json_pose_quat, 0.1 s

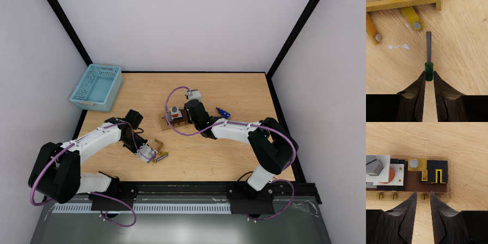R 367 -43 105, 83 22 -51, 27 -96 1, 19. L 205 216 49, -1 -23 -97, -79 60 -13, 11. Camera -119 -3 849, 50 0 -86, 0 -100 0
{"right": {"position": [0.367, -0.043, 0.105], "rotation": [0.062, -0.860, -0.120, -0.492], "gripper": 0.019}, "left": {"position": [0.205, 0.216, 0.049], "rotation": [0.054, 0.436, -0.893, 0.100], "gripper": 0.011}}

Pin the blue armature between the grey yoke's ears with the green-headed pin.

{"right": {"gripper": 0.020}, "left": {"position": [0.206, 0.216, 0.060], "rotation": [0.055, 0.436, -0.892, 0.103], "gripper": 0.000}}
